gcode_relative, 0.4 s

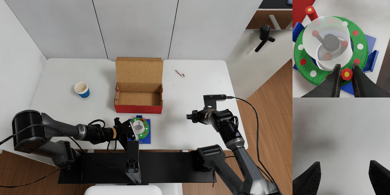R 173 -292 171, 43 0 -90, 0 -100 0, 61. L 117 32 81, 25 -58 -78, -92 -38 -1, 13. Camera -143 -25 933, 48 -2 -88, -1 -100 1

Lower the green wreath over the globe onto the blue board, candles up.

T1 G91 G1 X0.0 Y0.0 Z0.0 A0.0 B0.0 C0.0 S59.8
T2 G91 G1 X-0.3 Y-0.4 Z-20.7 A0.0 B0.0 C0.0 S0.0
